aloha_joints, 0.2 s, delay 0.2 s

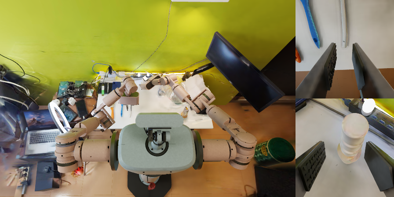R joints -34 104 49 -29 37 45 -16, 640 60 74, 45 44 -77, 68 -73 -2, 54. L joints -126 -102 140 -84 -30 120 -58, 400 163 85, -16 2 -99, -6 -100 -1, 21. Camera -160 49 1291, 47 -2 -88, -1 -100 2
[-2.203, -1.773, 2.447, -1.458, -0.532, 2.089, -1.004, 0.26, -0.597, 1.820, 0.852, -0.514, 0.652, 0.778, -0.277, 0.65]

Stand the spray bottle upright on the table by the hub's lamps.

[-2.202, -1.763, 2.446, -1.466, -0.531, 2.088, -0.998, 0.26, -0.628, 1.644, 0.733, -0.999, 0.641, 1.046, -0.026, 0.66]
